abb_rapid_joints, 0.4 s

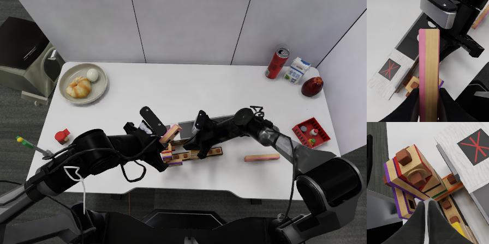R joints 28 103 -59 63 54 -82, 243 3 144, -13 75 -64, 91 -17 -39, 0. L joints -54 67 -68 6 60 -9, 196 72 294, 38 -41 -83, -73 -69 1, 15. Camera 2 0 859, 42 3 -91, 4 -100 -1
T_ROB_R: MoveAbsJ [27.6,102.7,-58.8,62.7,53.7,-82.4], vmax, fine, tool0;
T_ROB_R: g_MoveTo 0.0;
T_ROB_L: MoveAbsJ [-54.0,67.1,-67.9,6.3,60.2,-8.6], vmax, fine, tool0;
T_ROB_L: g_MoveTo 15.4;

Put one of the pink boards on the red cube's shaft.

T_ROB_L: MoveAbsJ [-46.1,63.3,-65.2,6.5,60.6,-22.0], vmax, fine, tool0;
T_ROB_L: g_MoveTo 0.0;
